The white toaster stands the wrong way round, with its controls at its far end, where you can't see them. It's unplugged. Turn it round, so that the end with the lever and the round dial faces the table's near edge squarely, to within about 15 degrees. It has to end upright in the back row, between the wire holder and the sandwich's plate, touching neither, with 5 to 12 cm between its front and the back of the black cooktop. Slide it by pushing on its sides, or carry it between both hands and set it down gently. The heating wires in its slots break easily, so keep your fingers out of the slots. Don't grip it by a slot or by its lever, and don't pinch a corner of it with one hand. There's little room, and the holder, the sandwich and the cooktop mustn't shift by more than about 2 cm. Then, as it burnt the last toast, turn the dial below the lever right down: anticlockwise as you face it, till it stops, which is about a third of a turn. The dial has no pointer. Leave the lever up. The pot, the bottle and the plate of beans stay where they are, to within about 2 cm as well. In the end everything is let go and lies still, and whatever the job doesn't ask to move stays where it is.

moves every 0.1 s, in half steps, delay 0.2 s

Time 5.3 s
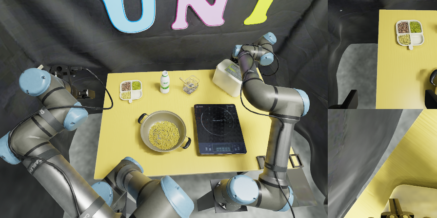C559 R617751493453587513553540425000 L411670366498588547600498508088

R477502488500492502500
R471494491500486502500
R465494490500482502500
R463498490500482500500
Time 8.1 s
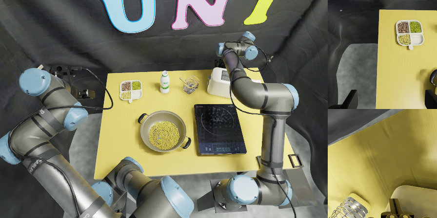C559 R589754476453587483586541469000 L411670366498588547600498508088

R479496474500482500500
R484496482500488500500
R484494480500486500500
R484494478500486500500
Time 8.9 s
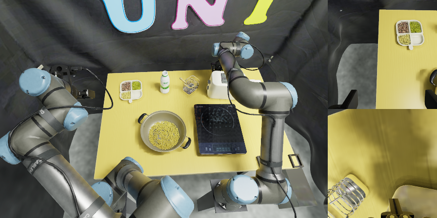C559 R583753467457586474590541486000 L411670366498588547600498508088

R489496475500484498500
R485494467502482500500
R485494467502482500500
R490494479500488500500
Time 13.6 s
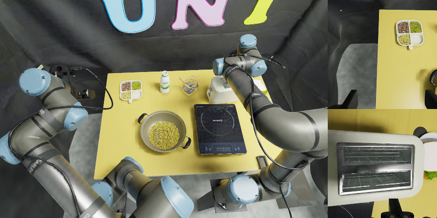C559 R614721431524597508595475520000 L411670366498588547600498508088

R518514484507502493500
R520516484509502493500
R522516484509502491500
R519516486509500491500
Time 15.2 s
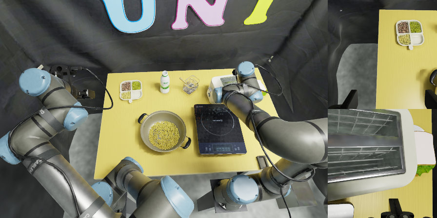C559 R625736423538589526591459510000 L411670366498588547600498508088

R500532500506500501500
R500532502
R500536502506500501500
R500532502
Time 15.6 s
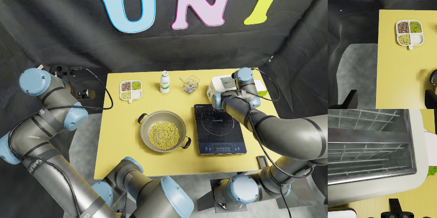C559 R625742424537588531591459508000 L411670366498588547600498508088

R500532500
R498532502502500500500
R498536502504500502500
R498532502
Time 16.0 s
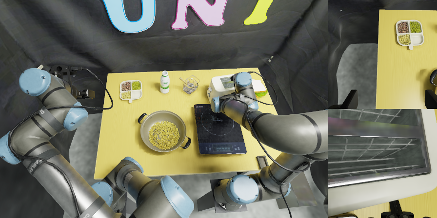C559 R625747424536587533591460507000 L411670366498588547600498508088

R497520508
R497510514
R502502524500494500500
R507502527500486500500
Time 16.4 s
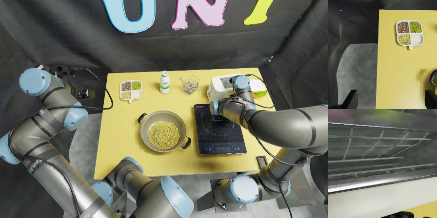C559 R624752425536587534591460506000 L411670366498588547600498508088

R509502531500480500500
R509500533500480500500
R506500523500488500500
R504500524502488500500
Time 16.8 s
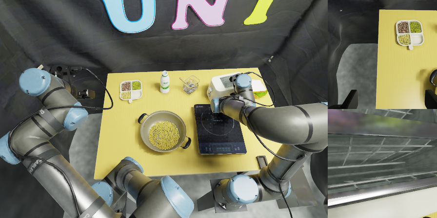C559 R626752430533587537591460514000 L411670366498588547600498508088

R503500526502484500500
R505500534500480500500
R505500534500480500500
R502500524500488500500
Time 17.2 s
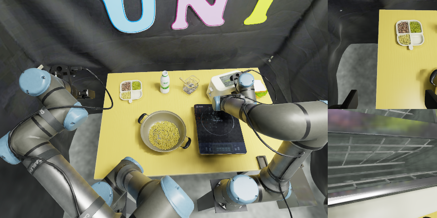C559 R627752435529587540589460522000 L411670366498588547600498508088

R500500522500486500500
R501500526500486500500
R502502534500480500500
R502502534500482500500
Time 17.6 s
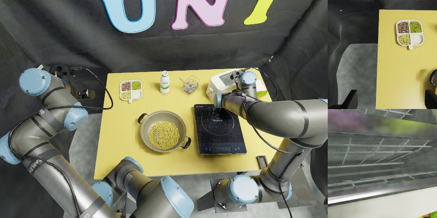C559 R627752439525587543586460531000 L411670366498588547600498508088

R500500522500486500500
R498500522500486500500
R497500526500484500500
R496500537500480500500
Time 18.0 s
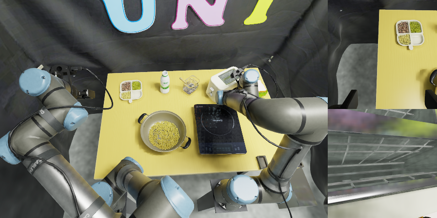C559 R628752444521587545582460540000 L411670366498588547600498508088

R496500535500482500500
R496502523500488500500
R496502523500488502500
R495502525500484502500
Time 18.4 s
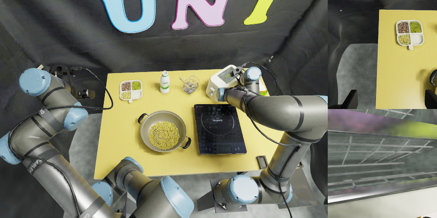C559 R627752450516587547577460549000 L411670366498588547600498508088

R491500533502480500500
R491500533500480500500
R494500523500488500500
R494502523500486500500
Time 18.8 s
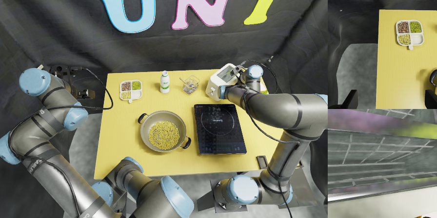C559 R626752455510587549572460556000 L411670366498588547600498508088

R490502523500484500500
R487502531500480500500
R487502531500482500500
R490502521500488500500
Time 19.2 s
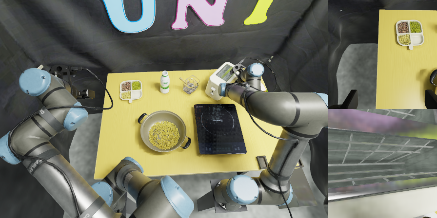C559 R625752459506587550566460563000 L411670366498588547600498508088

R490502521500486500500
R488502521500484500500
R485502530500480500500
R483502530500480500500
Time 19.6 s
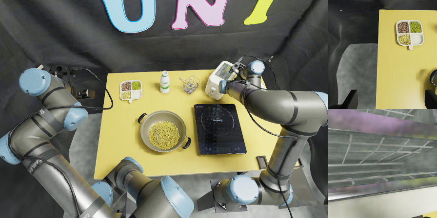C559 R624752464501587550560460569000 L411670366498588547600498508088

R488502521500488500500
R486502520500486500500
R484502520498486502500
R479502528498480502500
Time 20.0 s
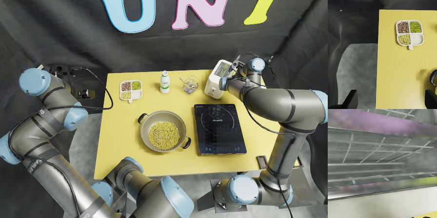C559 R621752468496587550552459575000 L411670366498588547600498508088

R481502526500480500500
R486502518500486500500
R486502518500486500500
R482502520500486500500
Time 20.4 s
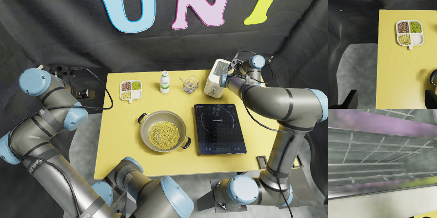C559 R618752473490587549544460580000 L411670366498588547600498508088

R477502527500480500500
R474504525500480500500
R480504516500486500500
R481504514500488500500
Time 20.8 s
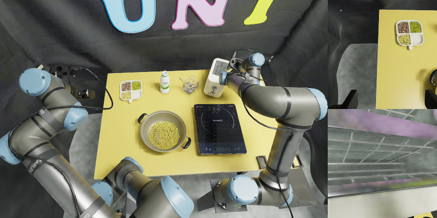C559 R615752477485587548536460584000 L411670366498588547600498508088

R478502516498486500500
R470502523498480500500
R470502523500478500500
R477502514500486500500
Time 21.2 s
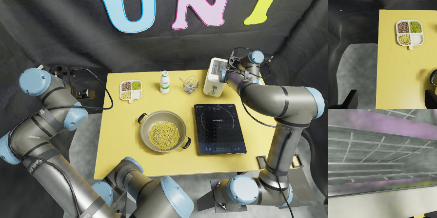C559 R612752480481587546528460587000 L411670366498588547600498508088

R477502512500486500500
R473502513500486500500
R468502519500480502500
R466504520500480502500
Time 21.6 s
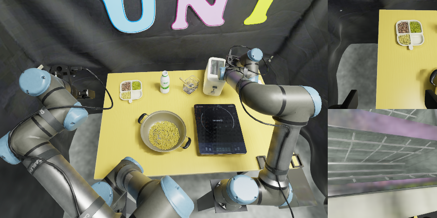C559 R609752483477587544519460589000 L411670366498588547600498508088

R477504512498486500500
R477502510500486500500
R473502511500484500500
R463502516500480500500
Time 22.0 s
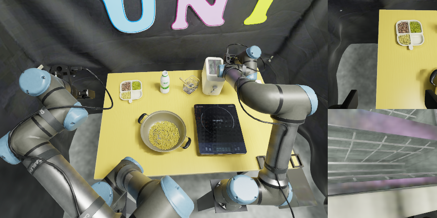C559 R604752486472587541510460591000 L411670366498588547600498508088

R463504516498480500500
R475504511498486500500
R504478496496498504500
R528452483491508509500
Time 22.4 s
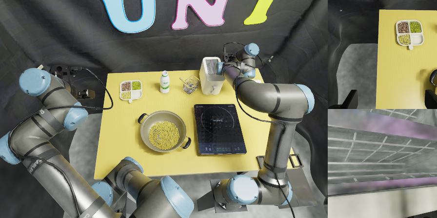C559 R599752488468587538499460592000 L411670366498588547600498508088

R532448477489514513500
R522464478489514513500
R511482475489514513500
R513482472489512511500
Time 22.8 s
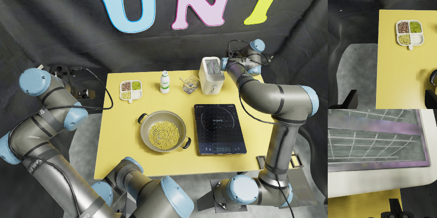C559 R603746486464587535505465593000 L411670366498588547600498508088

R508486481493508509500
R508486481493508509500
R508488479491510511500
R511482473487514513500
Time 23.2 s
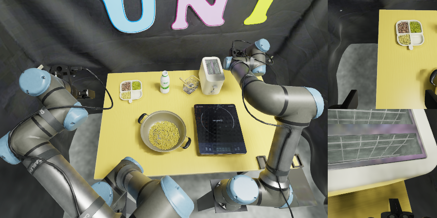C559 R605743482461586532514471595000 L411670366498588547600498508088

R509484473489514511500
R509484473487514513500
R509486471487514513500
R509486469488516515500
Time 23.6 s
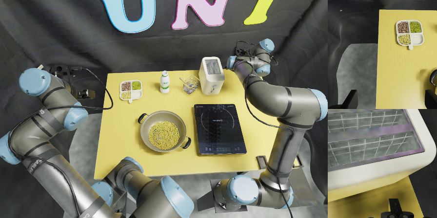C559 R607741477457585529523479595000 L411670366498588547600498508088

R507486475491512511500
R505488473489512511500
R507488473487514513500
R507486469486516516500
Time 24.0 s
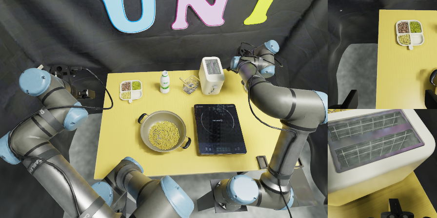C559 R608739472452584527533489594000 L411670366498588547600498508088

R505490475489512511500
R503490476489512511500
R505490473489514511500
R507488467488516515500
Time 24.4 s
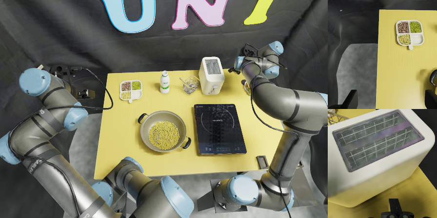C559 R609737468448582525541499591000 L411670366498588547600498508088

R505490475489512511500
R505490475489512513500
R505490475489514511500
R505488471487516513500
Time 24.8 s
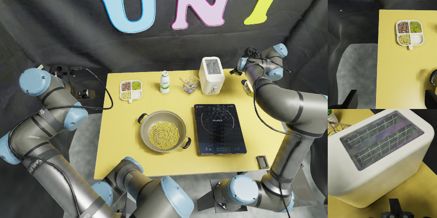C559 R610736463443579523549509587000 L411670366498588547600498508088

R503490476489512511500
R504492477491510511500
R504492479493510509500
R504492479491510509500
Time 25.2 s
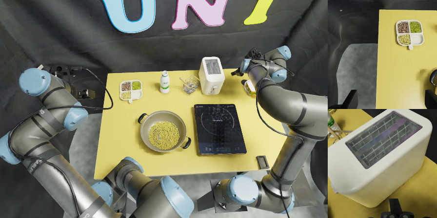C559 R611734458439576523555519581000 L411670366498588547600498508088

R504492481493510509500
R504494483493508509500
R503494486495508507500
R501494490494504505500
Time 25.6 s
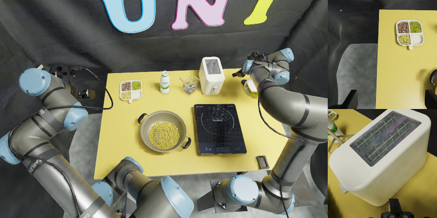C559 R612733455436574523558527577000 L411670366498588547600498508088

R501494490496504504500
R503494490496504504500
R503494490496506504500
R501496492496506504500
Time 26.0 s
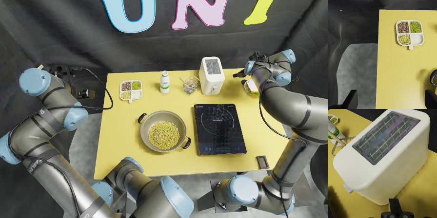C559 R612732453435572523560531574000 L411670366498588547600498508088

R501496492496504504500
R501496492
R501496492496502502500
R501496494
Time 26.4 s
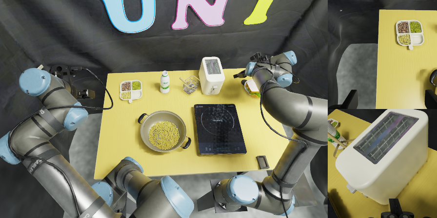C559 R613732451433571523561534571000 L411670366498588547600498508088

R501496494496504502500
R501496494
R499496494498504504500
R499496494
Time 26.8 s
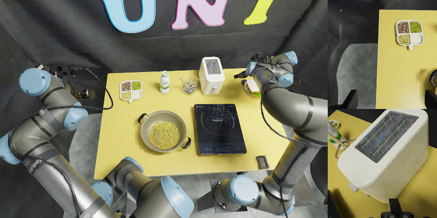C559 R613731450433571523562536570000 L411670366498588547600498508088

R501496494498504504500
R501496494
R502496496496504502500
R500496496
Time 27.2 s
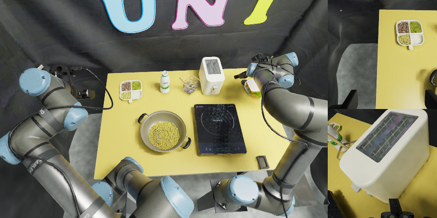C559 R613731449432569523562538568000 L411670366498588547600498508088

R501498494496502502500
R502496496
hold
hold
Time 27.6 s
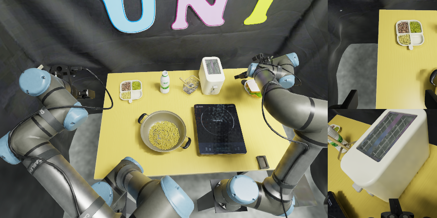C559 R613731449431569523563540567000 L411670366498588547600498508088

hold
R493504493498504502540
R486510485497510506540
R480516480493512509538
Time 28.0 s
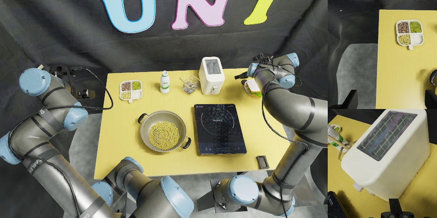C559 R613731448431569523563541566001 L411670366498588547600498508088

R478516478493512509525
R484512484495508507511
R484512484495508507500
R482514484495508507500
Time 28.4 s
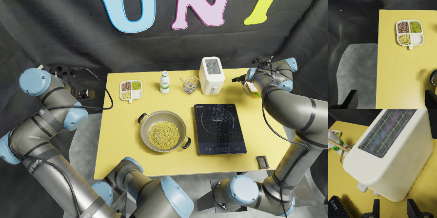C559 R610733445430566525565546560040 L411670366498588547600498508088

R480518478493510509500
R478516478493510509500
R484512484495508507500
R482514486495510507500
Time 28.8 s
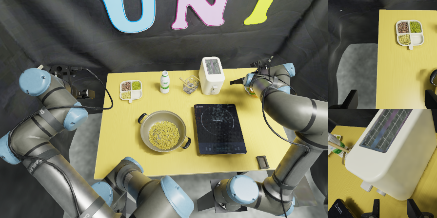C559 R608736442428564527566551555040 L411670366498588547600498508088

R482516486495510507500
R478518480491512509500
R478518480493510509500
R482512486495508507500
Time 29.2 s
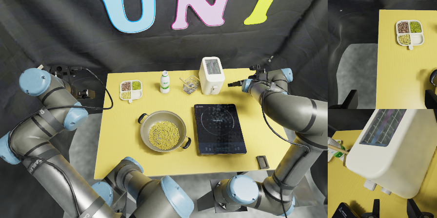C559 R605739439427562529567556548040 L411670366498588547600498508088

R481514490495508507500
R479518490493512509500
R473524489491514511500
R474526487491514511500
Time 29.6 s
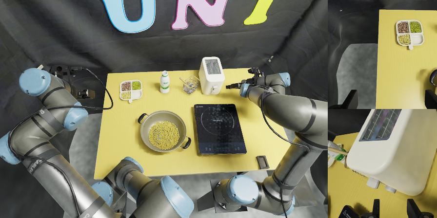C559 R602741436426559532567561542040 L411670366498588547600498508088

R481518490493508507500
R481518492493508507500
R477522496491510509500
R473528495489514511500
